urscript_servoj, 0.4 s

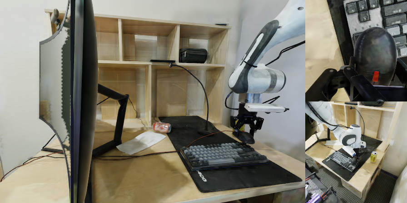R joints -13 19 -3 -129 2 148 -4, 519 -151 90, -1 0 -100, 26 96 0, 64. Camera 17 399 355, 97 -16 -16, -16 -99 1
servoj([-0.2300, 0.3308, -0.0537, -2.2515, 0.0434, 2.5764, -0.0785])
rq_move(70)

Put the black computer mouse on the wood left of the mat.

servoj([0.0729, 0.3319, 0.0189, -2.2718, -0.0119, 2.6044, 0.2272])
rq_move(188)
